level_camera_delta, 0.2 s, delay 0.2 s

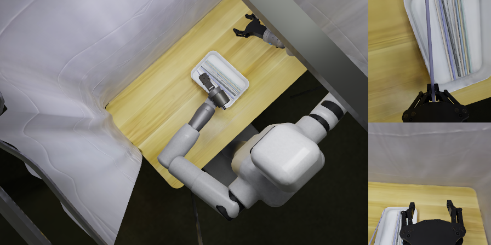R 249 1125 470, -61 58 54, 65 -2 76, 72. L 170 1366 179, 9 99 12, 82 -14 55, 7. Camera 1457, 0 100 4, 100 0 0

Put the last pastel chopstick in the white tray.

R500500500500500500500 L540506537497478496493
